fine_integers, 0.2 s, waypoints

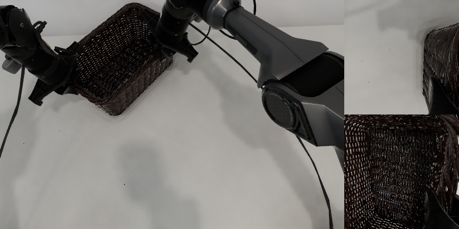R 462 33 100, 16 30 -94, -59 -73 -33, 15. L 385 224 91, 21 -14 -97, 75 -61 26, 13. Camera 7 -10 606, 50 4 -87, -2 -100 -5
46182,3306,9982,-26417,9219,-764,1466,38473,22433,9087,26249,12608,1924,1301

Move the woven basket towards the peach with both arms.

46404,3319,11080,-26220,9364,-955,520,38988,22268,10491,26130,12402,2289,0
